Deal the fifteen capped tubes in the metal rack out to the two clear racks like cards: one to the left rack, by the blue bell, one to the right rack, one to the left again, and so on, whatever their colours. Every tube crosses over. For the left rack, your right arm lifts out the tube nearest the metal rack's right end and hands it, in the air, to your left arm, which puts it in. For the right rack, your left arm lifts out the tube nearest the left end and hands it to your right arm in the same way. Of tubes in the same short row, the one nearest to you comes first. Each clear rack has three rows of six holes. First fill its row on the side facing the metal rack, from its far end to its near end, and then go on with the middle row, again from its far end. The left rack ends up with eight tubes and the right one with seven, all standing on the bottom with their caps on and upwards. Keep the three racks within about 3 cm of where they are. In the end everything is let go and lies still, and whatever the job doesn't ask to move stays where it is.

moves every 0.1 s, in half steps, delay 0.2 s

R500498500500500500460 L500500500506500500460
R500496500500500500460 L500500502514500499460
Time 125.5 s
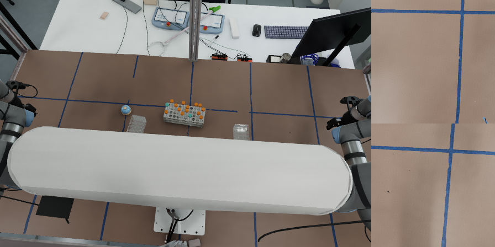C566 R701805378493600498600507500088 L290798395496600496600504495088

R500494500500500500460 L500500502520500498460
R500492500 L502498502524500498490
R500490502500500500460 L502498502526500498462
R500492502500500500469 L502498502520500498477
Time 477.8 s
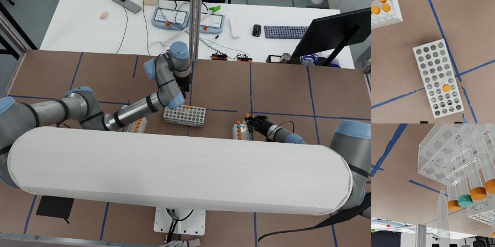C566 R584805395450555567419496442015 L501775415511599495542500591036

R498548500 L476518496492472477500
R498550500 L476518498492472477500
R500548502 L476516498494472476500
R500546502 L478514498494472476500
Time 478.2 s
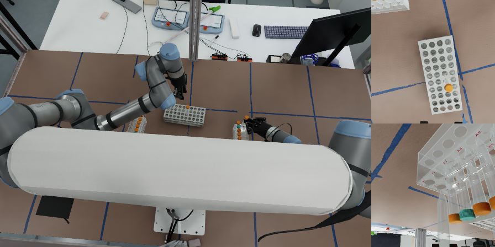C566 R584811395450555567419496442015 L498778415520598493531500595036

R500542502 L480512498494472476500
R500538500 L482512497494472476500
R498534500 L482510497496472476500
R498532500 L484510497496472476500
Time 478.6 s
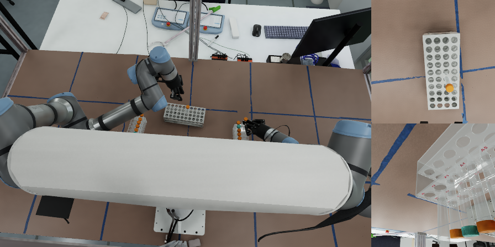C566 R584816395450555567419496442015 L496780414531595494519500598036

R498528500 L486508499498472476500
R500526502 L488506499498472476500
R500524502 L488506499498472476500
R500522502 L490506499500472476500
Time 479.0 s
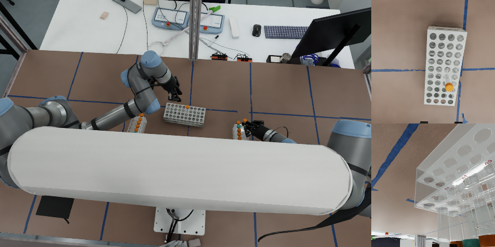C566 R583820395450555567419496442015 L494782414540591497507500600036

R500520500 L492506499500472476500
R500518500 L494504498500472476500
R500518500 L494504498502472476500
R500516500 L496502498502472476500
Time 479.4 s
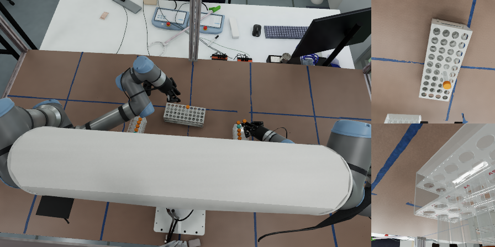C566 R583822395450555567419496442015 L493783414549587502495500600036

R500514502 L496502498502472476500
R500512502 L496500498502472476500
R500512502 L496500498504472476500
R500510502 L496500498504472476500
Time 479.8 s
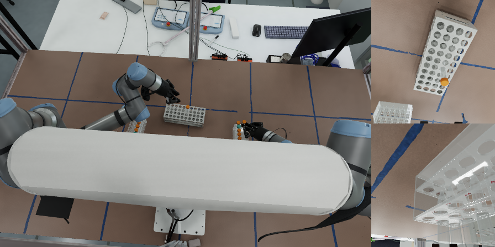C566 R583824395450555567419496442015 L492783414557582509484500599036

R500510500 L496500500506472477500
R500510500 L498500500506472477500
R500510500 L498500500508472477500
R500510500 L498498500508472477500
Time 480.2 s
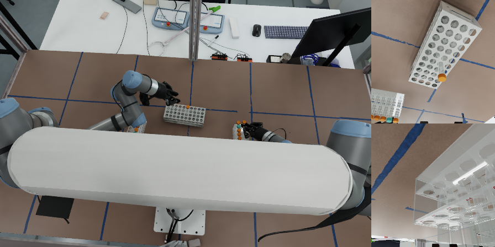C566 R583825395450555567419496442015 L492784414563576518472500596036

R500510502 L498498500508472477500
R500510502 L496498500508472477500
R500510502 L496498500510472477500
R500510500 L496498500510472477500
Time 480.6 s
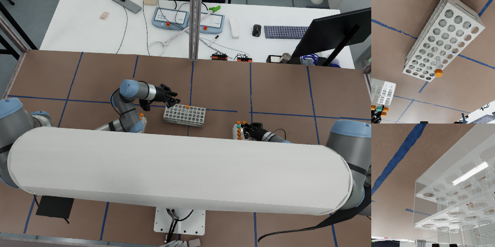C566 R583826395450555567419496442015 L492784415567569529461500592036

R500508500 L496498498512478475500
R500508500 L496498498514486473500
R500508500 L498498498512492479500
R500506502 L498500500509496485500
